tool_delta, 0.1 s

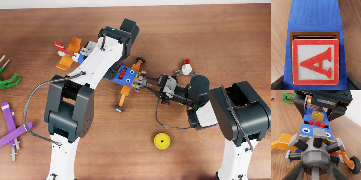R 41 819 335, -90 15 41, 37 -22 90, 29. L -113 828 399, -34 93 14, 37 0 93, 56. Camera 904, -1 93 36, 100 1 0

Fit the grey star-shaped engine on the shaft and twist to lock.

R500501500503500521471 L495499501500498500459
